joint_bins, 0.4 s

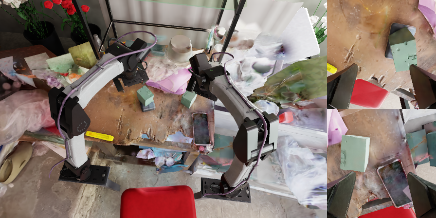R joints 26 105 92 -54 24 40, 388 -179 151, 50 -22 -84, -35 -94 4, 87. L joints -29 112 111 -75 -21 -59, 374 146 179, 36 21 -91, 54 -84 2, 87. Camera -94 -31 864, 47 3 -88, 11 -99 2

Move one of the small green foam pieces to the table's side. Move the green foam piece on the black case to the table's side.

136 148 141 130 137 146 255 120 155 157 115 124 103 255
